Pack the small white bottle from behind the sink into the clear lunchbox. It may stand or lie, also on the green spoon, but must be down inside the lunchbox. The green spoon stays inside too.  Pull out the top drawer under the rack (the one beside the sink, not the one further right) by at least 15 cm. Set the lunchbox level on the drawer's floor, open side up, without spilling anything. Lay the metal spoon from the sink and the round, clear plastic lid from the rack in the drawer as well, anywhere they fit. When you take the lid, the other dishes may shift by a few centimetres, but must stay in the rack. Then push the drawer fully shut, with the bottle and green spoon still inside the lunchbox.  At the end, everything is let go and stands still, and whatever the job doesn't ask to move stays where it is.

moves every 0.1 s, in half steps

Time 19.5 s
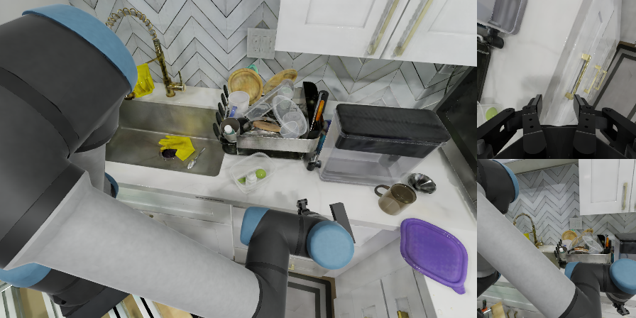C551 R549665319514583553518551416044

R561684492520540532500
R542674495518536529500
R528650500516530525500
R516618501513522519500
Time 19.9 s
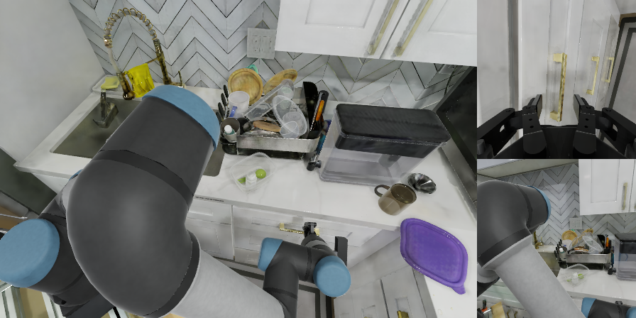C551 R556694319512580559491560421044

R510574501507514511500
R504534498504506504500
R504510498
hold
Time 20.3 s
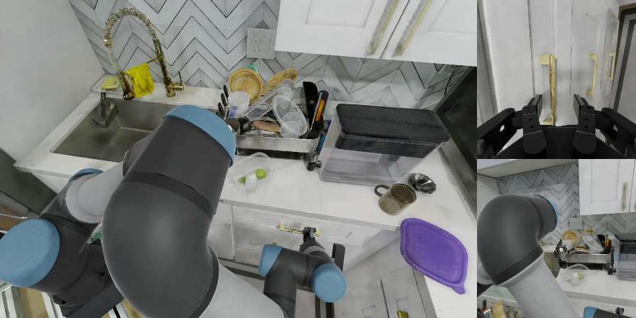C551 R557701318512579561485562423044

hold
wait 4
R503520514
R507556539
R508570551
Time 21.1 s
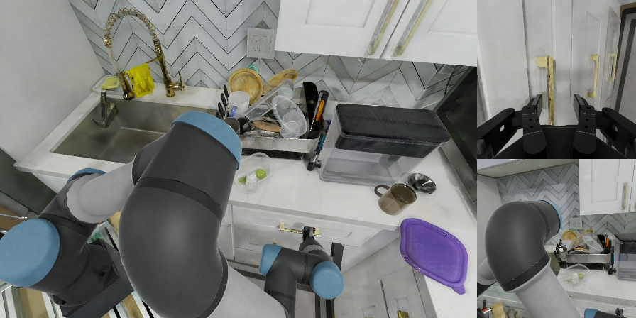C551 R558707322512579561485562423044

R505546534
R501514514
R500500504
R500500504
R500500504
R500500504
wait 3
R498500498
R498502494
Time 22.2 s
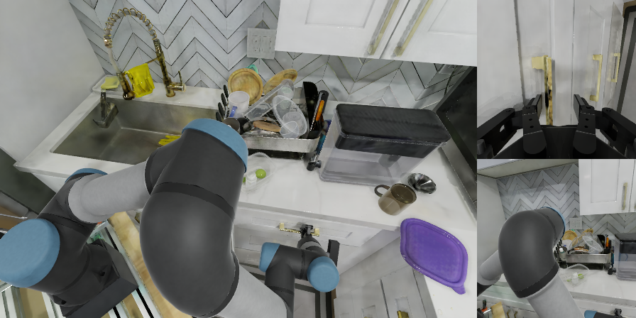C551 R558711325512579561485562423044

R497504490
R497504486
R495504482
R496504480
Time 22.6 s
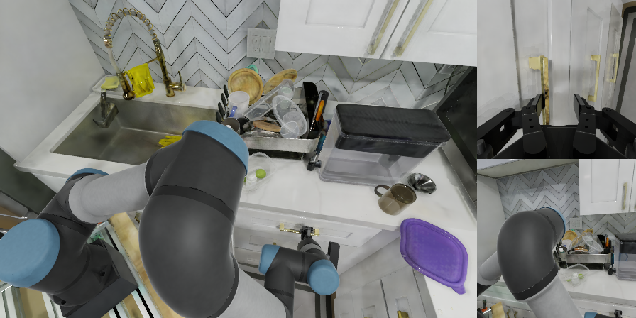C551 R558711323512578561486562423044

R494504477
R494504473
R492504469498500502500
R491504465
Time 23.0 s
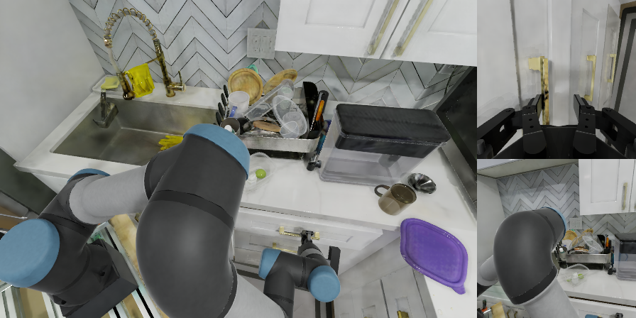C551 R558711320512578561486562423044

R489502463494502504500
R489502459494502504500
R489502459494502504500
R489502459496500502500
